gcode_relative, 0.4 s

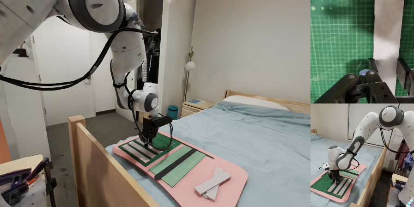R 595 111 36, 0 0 -100, -99 -13 0, 30. Camera 156 -421 458, 64 72 -26, 76 -65 7

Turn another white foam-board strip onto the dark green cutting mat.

G91 G1 X-1.4 Y-0.7 Z12.7 A0.1 B0.1 C-0.3 S47.2
